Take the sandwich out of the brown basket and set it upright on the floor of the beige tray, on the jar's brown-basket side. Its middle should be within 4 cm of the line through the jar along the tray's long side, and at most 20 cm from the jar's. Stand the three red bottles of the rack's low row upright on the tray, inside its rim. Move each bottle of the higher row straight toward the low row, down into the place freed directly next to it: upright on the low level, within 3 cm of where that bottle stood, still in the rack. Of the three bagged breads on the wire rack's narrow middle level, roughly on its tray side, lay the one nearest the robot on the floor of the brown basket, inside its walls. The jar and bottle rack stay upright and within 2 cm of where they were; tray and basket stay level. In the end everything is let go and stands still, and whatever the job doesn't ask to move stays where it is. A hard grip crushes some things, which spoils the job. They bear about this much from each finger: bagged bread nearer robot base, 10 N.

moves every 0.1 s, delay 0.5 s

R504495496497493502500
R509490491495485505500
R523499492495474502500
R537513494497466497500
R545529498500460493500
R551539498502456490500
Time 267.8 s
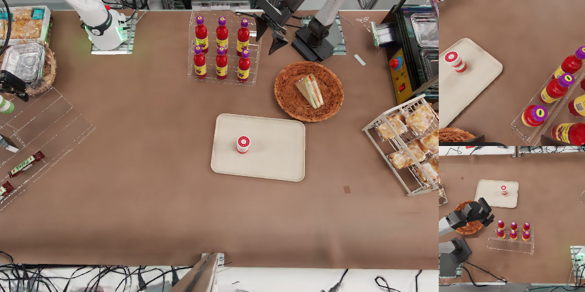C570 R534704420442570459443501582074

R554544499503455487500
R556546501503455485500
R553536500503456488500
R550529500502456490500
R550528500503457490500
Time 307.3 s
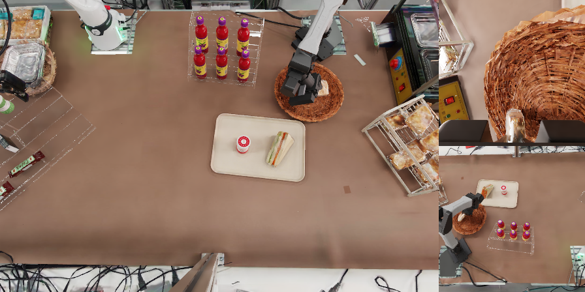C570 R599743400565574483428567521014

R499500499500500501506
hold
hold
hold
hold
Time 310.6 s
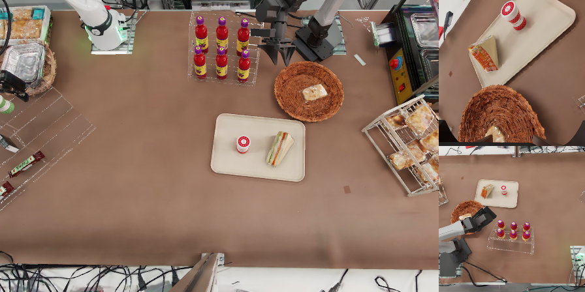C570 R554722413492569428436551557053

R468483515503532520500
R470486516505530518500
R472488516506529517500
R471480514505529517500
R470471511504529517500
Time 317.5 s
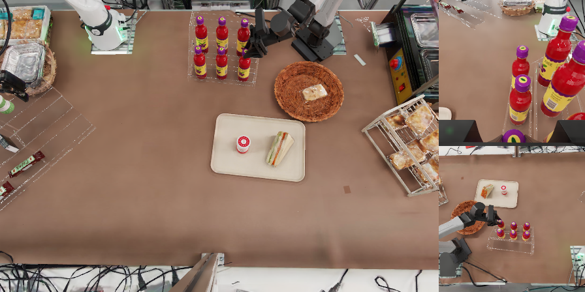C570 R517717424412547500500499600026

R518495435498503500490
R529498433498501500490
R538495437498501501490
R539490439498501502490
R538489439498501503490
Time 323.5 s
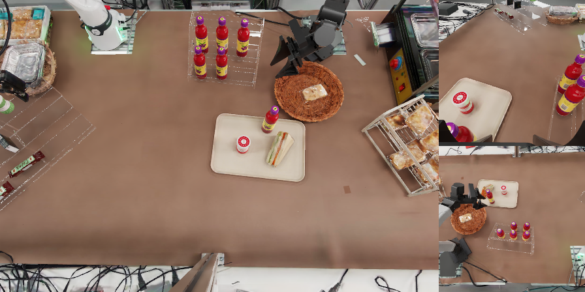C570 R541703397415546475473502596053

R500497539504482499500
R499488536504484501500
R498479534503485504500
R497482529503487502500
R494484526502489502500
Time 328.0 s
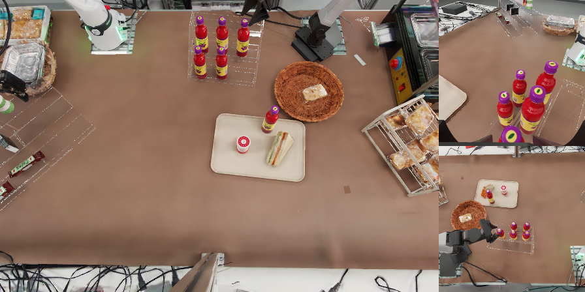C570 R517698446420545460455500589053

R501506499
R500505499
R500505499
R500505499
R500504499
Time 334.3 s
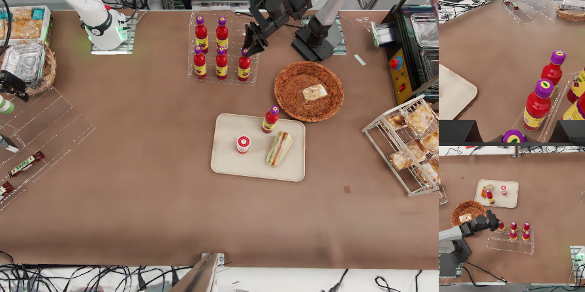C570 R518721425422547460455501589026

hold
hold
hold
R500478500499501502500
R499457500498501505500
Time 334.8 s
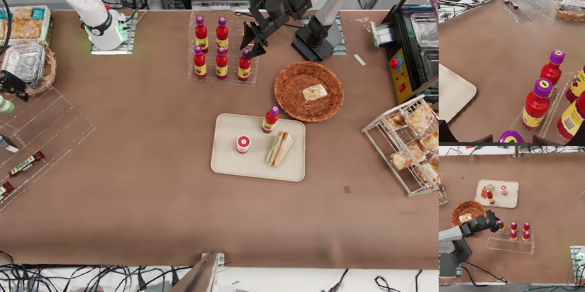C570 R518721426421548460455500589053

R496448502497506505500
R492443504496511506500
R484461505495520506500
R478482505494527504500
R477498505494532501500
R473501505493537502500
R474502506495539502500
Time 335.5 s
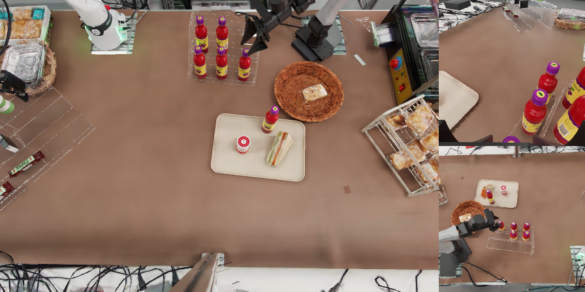C570 R517711426419543460456500590053

R477502507497539502500
R478500505497535503500
R480501504498532502500
R485499500498524502500
R487496495499517502500
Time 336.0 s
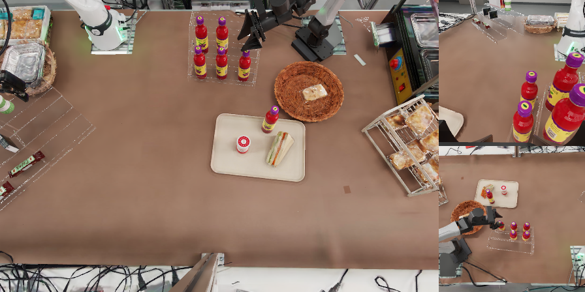C570 R512709427410540484483502598053

R497510500502509498500
R503525505505504494500
R505526506506502493500
R505525505505502493500
R503519502504502495500
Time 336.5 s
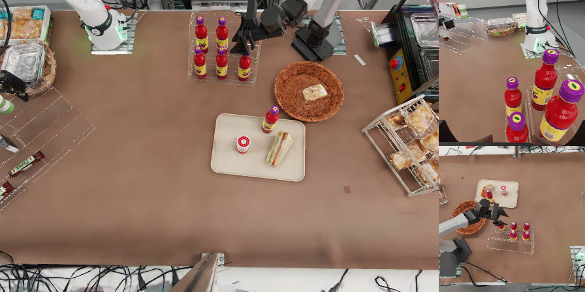C570 R505709426409538513516504599053

R502516501504502496500
R502516501504502496500
R501516502504502496500
R501514502503502496500
R502509502502501497500
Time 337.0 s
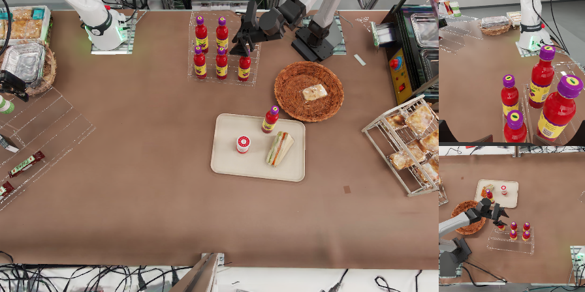C570 R505711427410539517519503598053

R501502501
hold
R500498500
R499498499
R499498499
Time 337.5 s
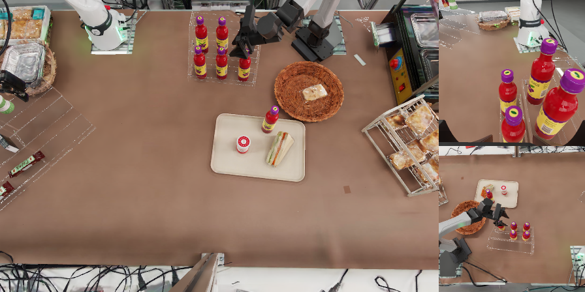C570 R505715427411542519520499598053

R499498499
R499498499
R499498499
R499498499
R499498499
R499498499
R499498499
R499498499
R499498499
R499498499
R499498499
R499498499
R484485494496499506500
R468473489492498511500
R459478491493498511500
R456486495494498510500
R462494500497499507500
R468497500498499505500
R486511503501498499500
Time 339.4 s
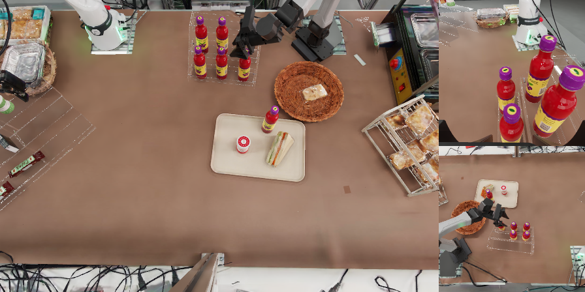C570 R505715427411542519521499598053

R503525506504498493500
R507523505504498493500
R507522504504498494500
R506519504504498494500
R506518503504498495500
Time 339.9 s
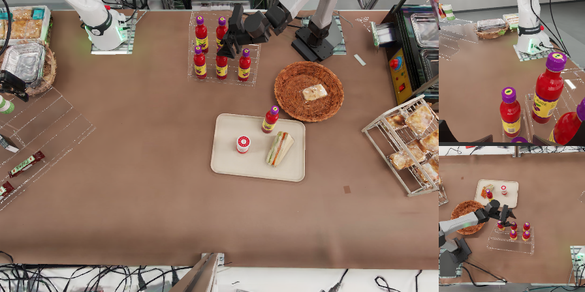C570 R492715428409538520523504597053

R505517503504498495500
R505517503503498495500
R504514503503498496500
R502509502502499497500
R501504502
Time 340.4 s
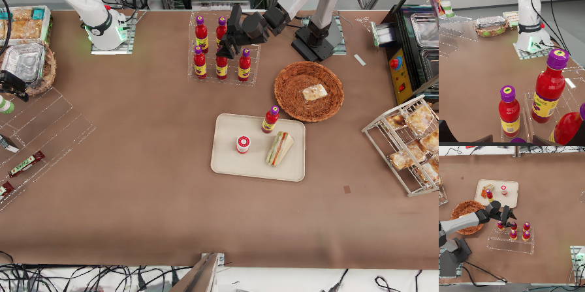C570 R492716428410539519522503597053

hold
hold
hold
hold
hold
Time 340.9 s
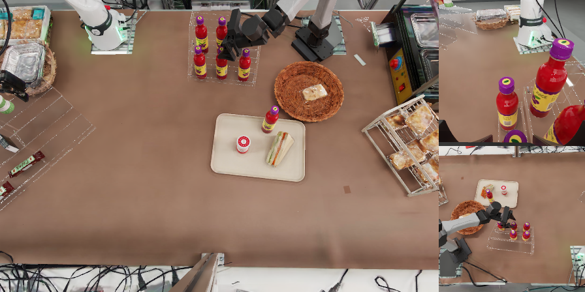C570 R494721429411542519521499598053

R500499500500500500460
R500498500499500501460
R500498499499500501461
R500498499499500501476
R499498500499500501476
R500498500499500501476
hold
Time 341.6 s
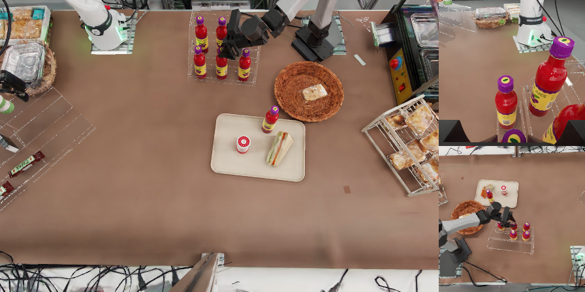C570 R494721429412543519521499598033

hold
R497471498497500504490
R495444497495500508490
R497430498495500507490
R497418499495501509490
R500416493493503512490
R505423489492504513490
R514448469494502509490
R522469448496500506490
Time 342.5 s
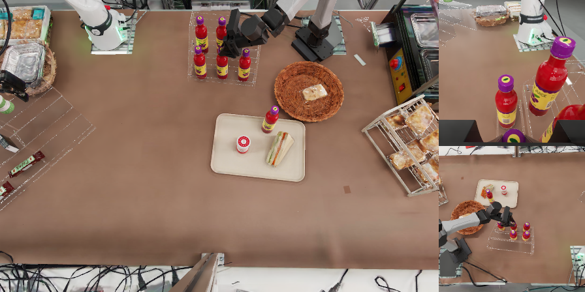C570 R494720429412544519520497598025

R529477431496496505490
R530481424496495505490
R529484426496496504490
R529483429497497504490
R529480429496497505490
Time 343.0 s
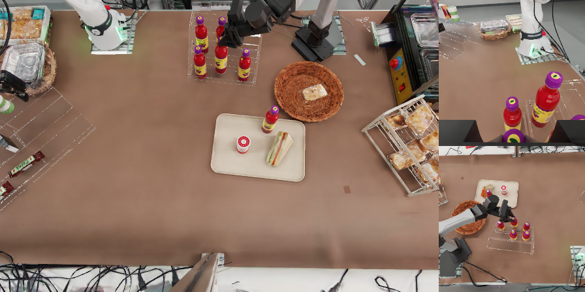C570 R495703424410540517520502598025

R529479429496497505490
R527478430495497506490
R525478433494497506490
R517493447493499506490
R510508460492500506490
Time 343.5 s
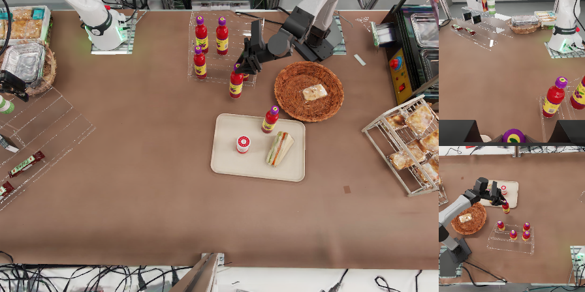C570 R510702392409542503504502600025

R502518478493503506490
R496521486493504506490
R494517492494504506490
R495511492493504506490
R495502491492504507490
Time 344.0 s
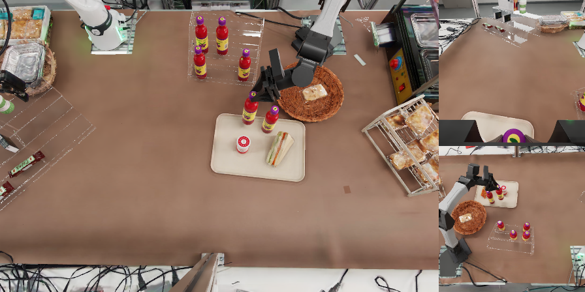C570 R522703365409541491492504600025

R495497490491504507490
R496503496497503504490
R497511502503501500490
R497509501503501500490
R498505500
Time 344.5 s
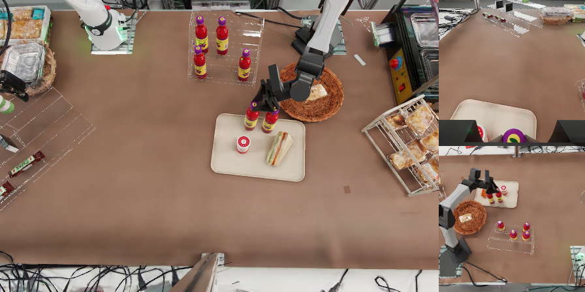C570 R523716364410543492492501600025

R499501499
R499498499
R498498499
R498498499
R498498499
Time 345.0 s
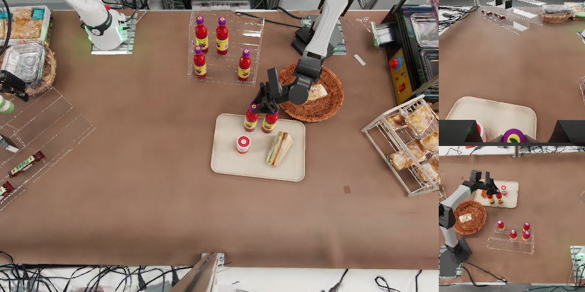C570 R523720364410543493492500600025

R499498499
R499497499
R498496499
R498496499
R498496499
R499496499
R499495498
R499496498
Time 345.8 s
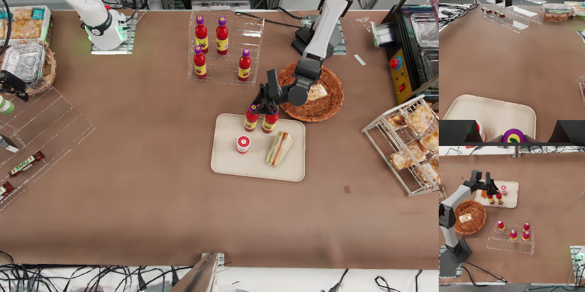C570 R523721364410544494492498600025

R499496498
R499496498
R499496498
R499496498
R499496498
R499496497
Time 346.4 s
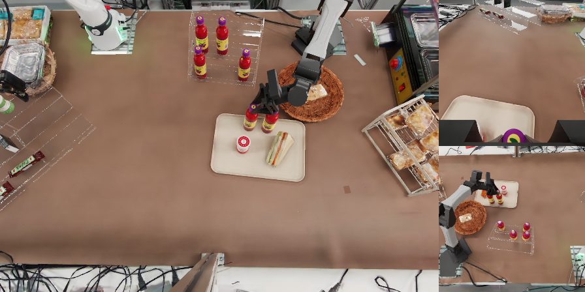C570 R523721364410543495493498600025

R499497498
R500498498
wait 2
R500500500500500500529
R500500500500500500529
R500500500500500500528
R501503501501500499507
R502506502
R502506502
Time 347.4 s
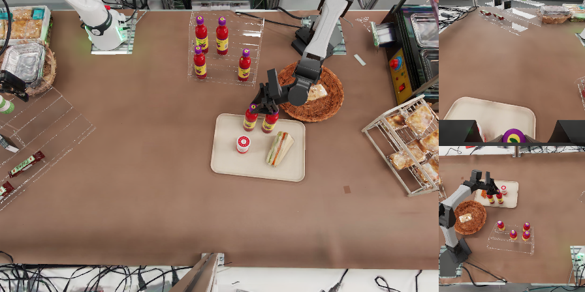C570 R523720364410542494493499600025

R502506502
R502506502
R502506502
R507484502499501501500
R512461501496502503500
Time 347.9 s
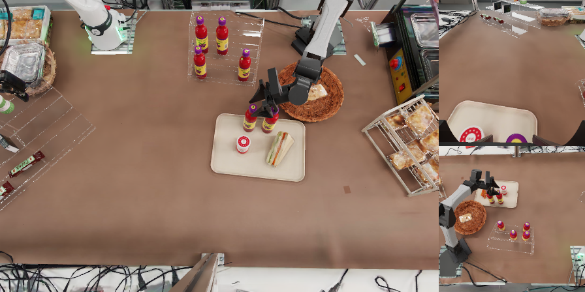C570 R522718363409541494494500600052

R517449503494501503500
R523442505493499503500
R516456520495493502500
R505468533496490501500
R494476553498487501500
R485480562499485501500
R482480569499484501500
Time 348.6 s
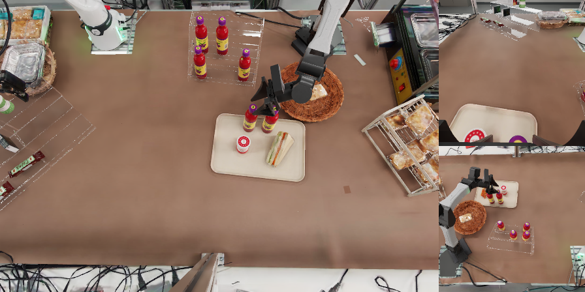C570 R524712363408540494494502600052

R483477569498482502500
R486476566498480503500
R488478565499480503500
R493487562501480501500
R497496559503480498500
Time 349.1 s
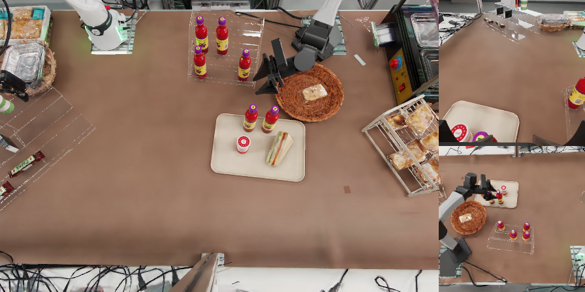C570 R524705382410542487486501599052

R498494553503480499500
R498490549502480500500
R497489547502481500500
R496487546502482500500
R496488540502485500500
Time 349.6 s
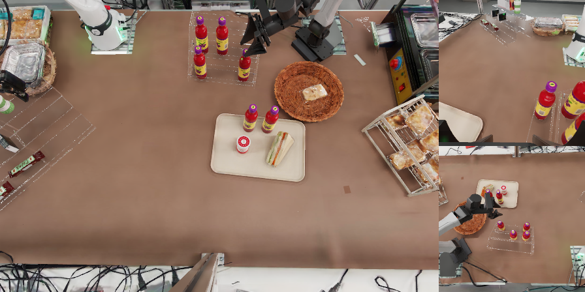C570 R514698416412542478476501597052

R496486535502487501500
R496489524502490501500
R497494517501493500500
R504512505501494496500
R510527499500495492500
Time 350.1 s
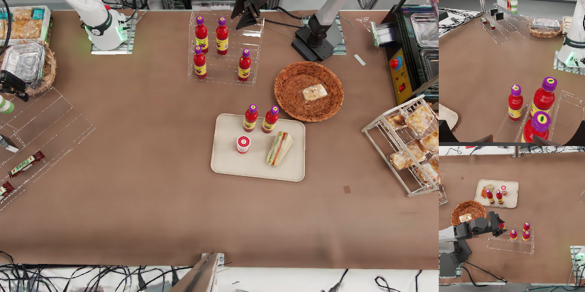C570 R507694442415543470467500595052

R511527496500495493500
R510525496500496493500
R509522497500497494500
R507517498500497496500
R507516498500497496500
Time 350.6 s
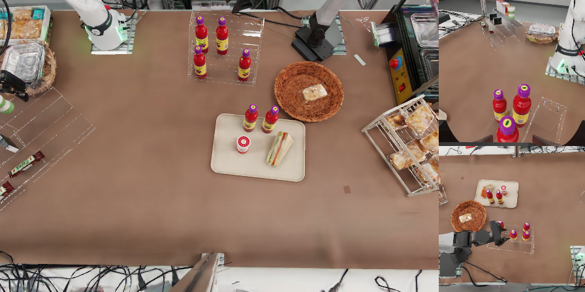C570 R503689453415542467464499593052

R507516498500497496500
R505512499500498497500
R504506499
R502501500
hold
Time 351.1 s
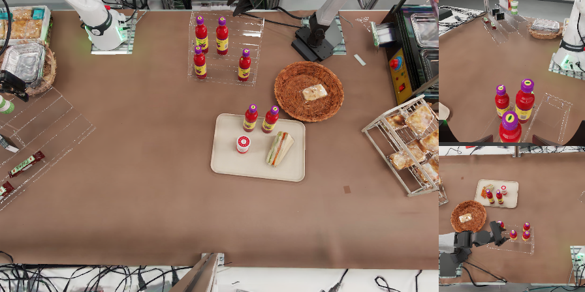C570 R504692453417545466462500592052

hold
hold
hold
R485484498500502507500
R470470495499504513500
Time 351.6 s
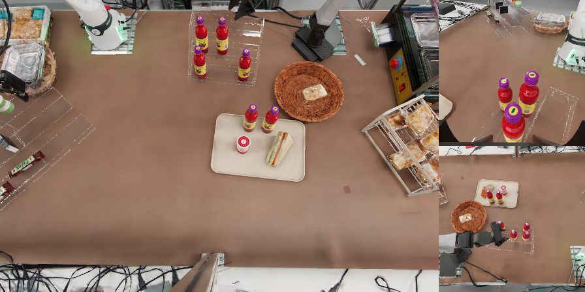C570 R506696452420547464460501591052

R460475491499504513500
R453481488499504512500
R457484487498503510500
R461483488498503509500
R479497493499502504500
R494513496500500498500
R499512498
R499510498
